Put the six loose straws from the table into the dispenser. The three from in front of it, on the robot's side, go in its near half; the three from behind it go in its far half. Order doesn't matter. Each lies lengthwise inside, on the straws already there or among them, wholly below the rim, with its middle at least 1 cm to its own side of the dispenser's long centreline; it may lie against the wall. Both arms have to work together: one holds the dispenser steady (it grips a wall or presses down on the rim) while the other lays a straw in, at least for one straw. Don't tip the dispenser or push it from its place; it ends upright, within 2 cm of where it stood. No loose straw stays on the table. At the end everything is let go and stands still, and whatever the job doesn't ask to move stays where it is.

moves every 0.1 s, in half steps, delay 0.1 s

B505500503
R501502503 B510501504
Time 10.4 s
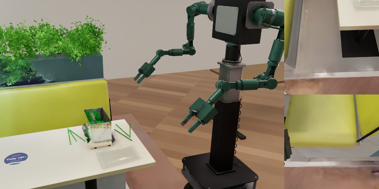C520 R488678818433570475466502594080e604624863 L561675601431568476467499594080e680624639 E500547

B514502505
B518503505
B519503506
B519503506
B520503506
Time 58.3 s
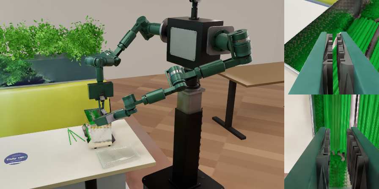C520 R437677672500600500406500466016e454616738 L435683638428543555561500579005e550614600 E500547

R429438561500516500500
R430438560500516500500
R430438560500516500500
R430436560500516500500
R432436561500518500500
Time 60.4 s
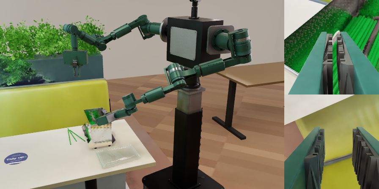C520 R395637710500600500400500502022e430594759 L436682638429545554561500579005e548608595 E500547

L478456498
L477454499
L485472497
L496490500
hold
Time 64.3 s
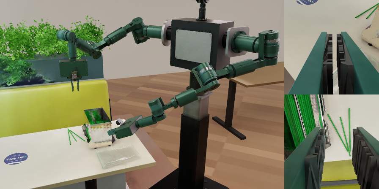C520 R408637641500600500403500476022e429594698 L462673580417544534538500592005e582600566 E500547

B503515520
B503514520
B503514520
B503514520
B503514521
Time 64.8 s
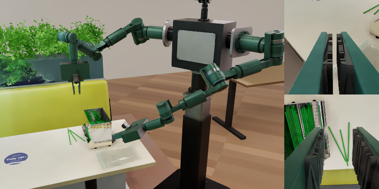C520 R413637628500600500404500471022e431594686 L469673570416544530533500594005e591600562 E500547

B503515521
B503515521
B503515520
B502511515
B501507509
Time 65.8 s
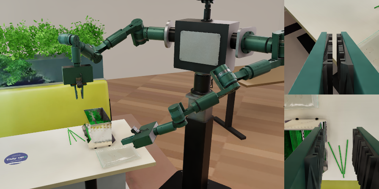C520 R420637612500600500406500465022e434595671 L480673558414544524527500596005e601600557 E500547

R496514501e498506504
R483552507499498496500e497524517
R469602515500498493500e494546533
R454646532499500491500e493562552
R443674555497500492500e493572569
R434690579499504496500e494574578
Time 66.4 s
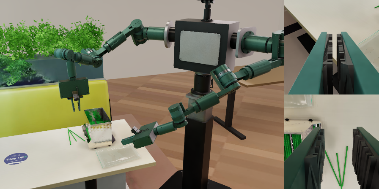C520 R412661615505600498407504463022e433604679 L480673558414544524527500596005e602600557 E500547

R428692603e497566583
R426682621502506503500e498558587
R428658630503508508500e499550584
R435628627503506508500e502538575
R450592606503504508500e502526558
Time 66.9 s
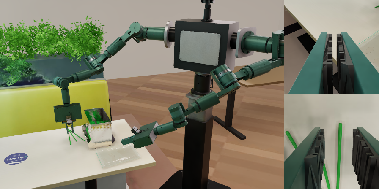C520 R393707643503600498406502467022e432620699 L480673558414544524527500596005e602601557 E500547

R470554568503502505500e501514536
R490520527e501504512
R498504504
hold
hold
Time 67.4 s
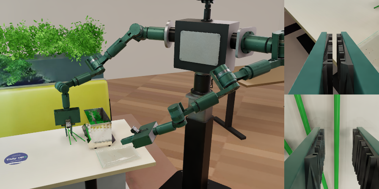C520 R388717656500600500405500469022e432623707 L479673558414544525527500596005e601601557 E500547

hold
R500504500
R500508500
R500510500
R499510498
R499508498
R499508498
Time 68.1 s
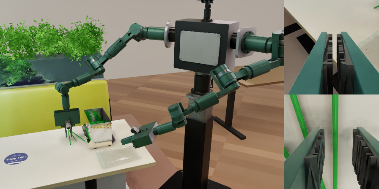C520 R388719656500600500405500469022e433623706 L479673558414544525527500596005e601601557 E500547

R500510500
R500510500
R500510500
R499508498
R499508498
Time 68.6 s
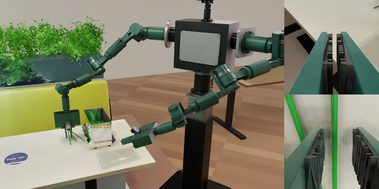C520 R387721656500600500405500469022e433623704 L479673558414544525527500596005e601601557 E500547

R499508498
R500506500
R502504499
R500504500
R500506500
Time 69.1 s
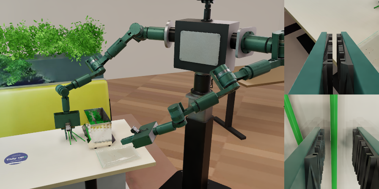C520 R387722656500600500405500469022e433623703 L479673558414544525527500596005e601601557 E500547

R500506500
R500500500
R500500500
hold
hold
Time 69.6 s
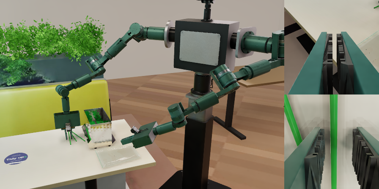C520 R387723656500600500405500468022e433623703 L479673558414544525527500596005e601601557 E500547

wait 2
R500500500500500500495
R500500500500500500495
R500500500500500500492
R500502500500500500492
R500502500500500500493
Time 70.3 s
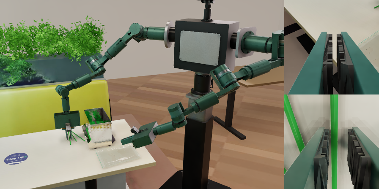C520 R387723656500600500405500468013e433623703 L479673558414544525527500596005e601601557 E500547

R500500500500500500495
R500500500500500500495
R500500500500500500495
R502500499500500500495
R500502500
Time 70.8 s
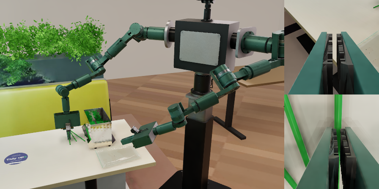C520 R387723656500600500405500469004e433623703 L479673558414544525527500596005e601601557 E500547

hold
R509460486500500500506
R520422473
R528412477500496500500
R534412485
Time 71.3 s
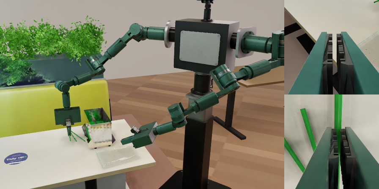C520 R391712652500600499405500469004e432622707 L480673558414544525527500596005e601601557 E500547

R542416497
R547418503
R553422512
R556424516500496500500
R562428515
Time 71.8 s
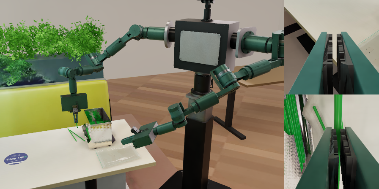C520 R403689652500600499406500467004e429621716 L480673558414544524527500596005e601601557 E500547

R567430514
R571436510
R573440506
R578444503500498500500
R583446502
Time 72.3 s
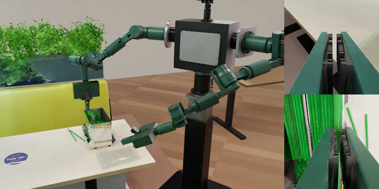C520 R422672655500600500406500466004e428620719 L480673558414544525527500596005e601601557 E500547

R547470501
R510492497
hold
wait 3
R500518493e506506498
R495564476499500498500e519522499
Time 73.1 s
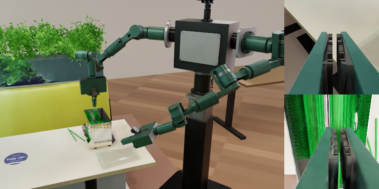C520 R430667655500600499406500466004e430622717 L480673558414544525527500596005e601601557 E500547

R492616464498502497500e534538500
R490646473e543544501
R492642489501500502500e541540502
R497598500502498503500e527526500
R501540502e512510499
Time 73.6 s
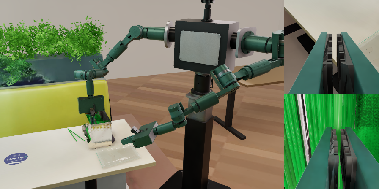C520 R428696648500600499406500466004e437630717 L480673558414544525527500596005e601601557 E500547

R500506500
hold
hold
hold
R500502500500500500514
R500502500500500500509
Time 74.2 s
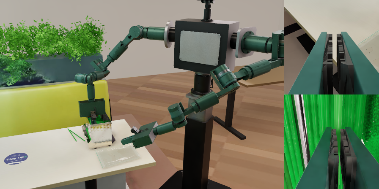C520 R428700649500600499406500466007e438631718 L480673558414544525527500596005e601601557 E500547

hold
hold
hold
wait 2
R500458500
R500414500
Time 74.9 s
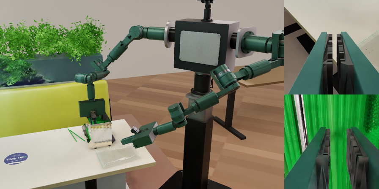C520 R428698649500600500406500466013e438630717 L480673558414544525527500596005e601601557 E500547

R498398497
R499398498
R473414490500494500509
R449430480501488502509
R440446479501488502500
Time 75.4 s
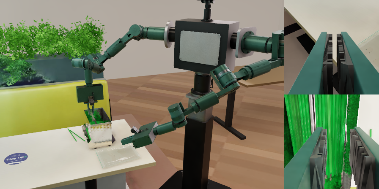C520 R425674648500600499407500462020e430622713 L480673558414544525527500596005e601601557 E500547

R443456479500486500500
R443458479500486500500
R442458478500488500500
R465476486500494500500
R491492494
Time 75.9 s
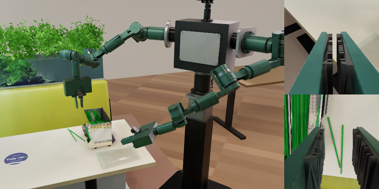C520 R410663642500600500413500452022e424611706 L480673558414544525527500596005e601601557 E500547

hold
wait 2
R495514506e500504507
R481552518498498494500e503516525
R464600538496496488500e507528544
R443634568497498490500e508532563
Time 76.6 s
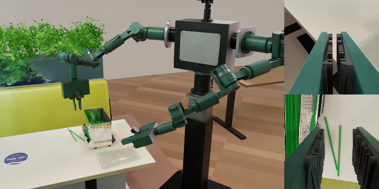C520 R407670644503600499414502449022e424613709 L480673558414544524527500596005e601601557 E500547

R426654599498502494500e510532576
R412656631e512528582
R407644656501504504500e513522581
R415618661504506509500e512514575
R431584642505504511500e509506557
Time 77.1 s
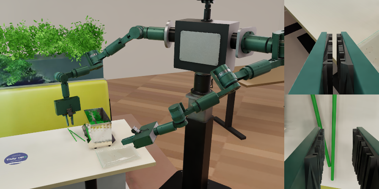C520 R385708674504600497414502450022e427619726 L480673558414544524527500596005e602601557 E500547

R457546592503502508500e505502535
R484518536e502500513
R497504507
hold
hold
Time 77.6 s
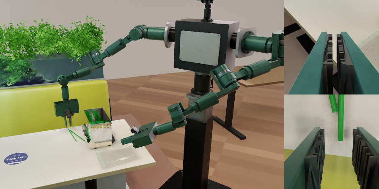C520 R378717692500600499412500452022e428620735 L479673558414544525528500596005e601601557 E500547

hold
R499504498
R499508498
R499510496
R500510497
R499508498
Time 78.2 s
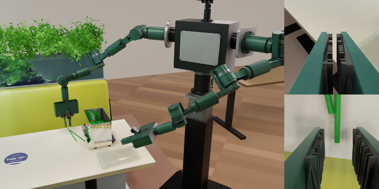C520 R378718691500600499412499452022e428620734 L479673558414544525528500596005e601601557 E500547

R499508498
R498510497
R499510498503500500500
R499508498
R500508497
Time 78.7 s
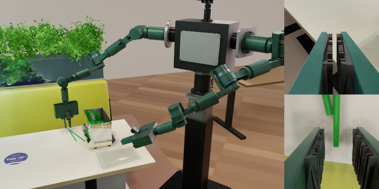C520 R377720691500600500413500451022e429621732 L479673558414544525528500596005e601601557 E500547

R499508498
R500508500
R500506500
R502506499
R499506498
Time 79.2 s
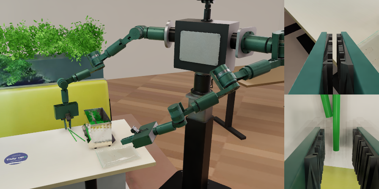C520 R377722691500600500412500452022e429622730 L479673558414544525528500596005e601601557 E500547

R499506498
R499504498
R500500500
hold
hold
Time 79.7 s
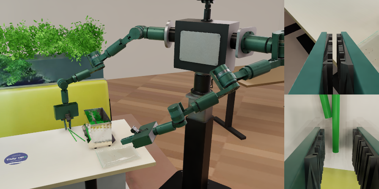C520 R377723691500600500413500452022e429622729 L479673558414544525528500596005e601601557 E500547

hold
hold
R500498500500500500495
R500498500500500500495
R500500500500500500492
R502500499500500500492
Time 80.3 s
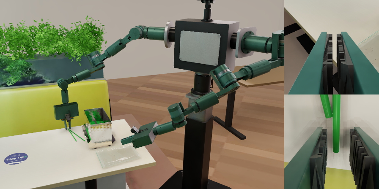C520 R377723691500600500413500452017e429622730 L479673558414544525528500596005e601601557 E500547

R499500498500500500493
R500502500500500500495
R502500499500500500495
R500500500500500500495
R499500498500500500495
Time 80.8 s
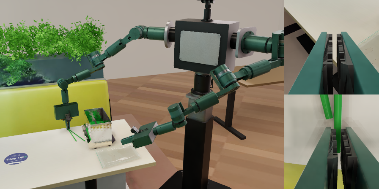C520 R377723690500600500412500452005e429622731 L479673558414544525528500596005e601601557 E500547

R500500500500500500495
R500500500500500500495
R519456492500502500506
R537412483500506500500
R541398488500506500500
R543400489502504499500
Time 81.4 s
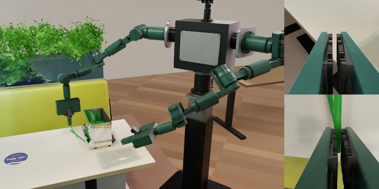C520 R383711688500600500411500455005e428619738 L480673558414544525527500596005e601601557 E500547

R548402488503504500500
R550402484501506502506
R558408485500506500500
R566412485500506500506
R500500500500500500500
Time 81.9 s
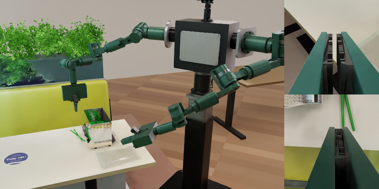C520 R397685683500600500408500461000e424611746 L480673558414544525528500596005e601601557 E500547

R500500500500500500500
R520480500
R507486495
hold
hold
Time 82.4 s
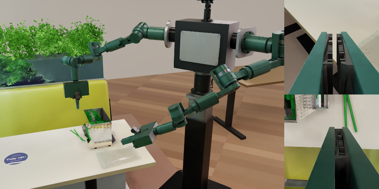C520 R398682682499600500408499461000e424610747 L480673558414544525527500596005e601601557 E500547

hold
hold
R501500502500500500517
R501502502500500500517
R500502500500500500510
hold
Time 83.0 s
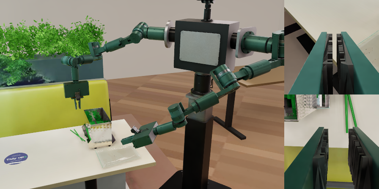C520 R399682683500600500408500461016e424611747 L480673558414544525527500596005e601601557 E500547

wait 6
R494514499e503506498
R477550499496500498500e511520495
R460592506494498499500e522538489
R458624517497494500500e529548482
R469636529500492500500e530550476
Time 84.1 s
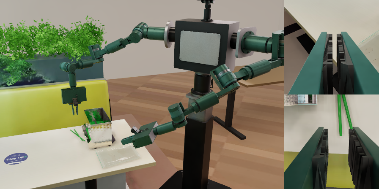C520 R392696684500600498409499459016e427615746 L480673558414544525527500596005e601601557 E500547

R482618530503492500500e528542477
R495578523503494500500e517526483
R499530506e507510493
R500506500
hold
